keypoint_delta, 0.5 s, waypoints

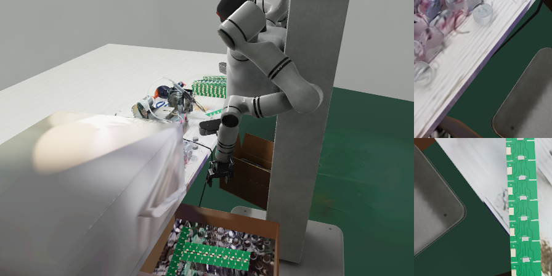R 151 665 1516, 0 100 0, -58 0 81, 30. L 41 719 972, -9 95 29, 95 -1 32, 58. Camera 721, 0 49 87, 100 0 0

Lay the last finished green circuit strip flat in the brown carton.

R420496373488500533509499465 L428452591541501468526500541
